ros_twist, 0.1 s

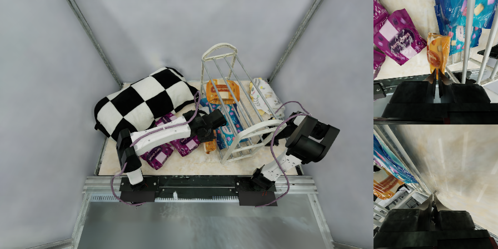R 209 -359 51, 12 59 -80, -29 -75 -60, 5. L 192 -63 174, 40 -22 -89, 5 -97 26, 4. Camera -115 17 856, 49 4 -87, 0 -100 -4

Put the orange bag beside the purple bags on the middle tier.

right_twist: {linear: {x: 0.000, y: 0.000, z: 0.000}, angular: {x: 0.00, y: 0.00, z: 0.00}}
right_gripper: {position: 0.004}
left_twist: {linear: {x: -0.002, y: -0.003, z: -0.003}, angular: {x: -0.03, y: 0.01, z: -0.01}}
left_gripper: {position: 0.000}
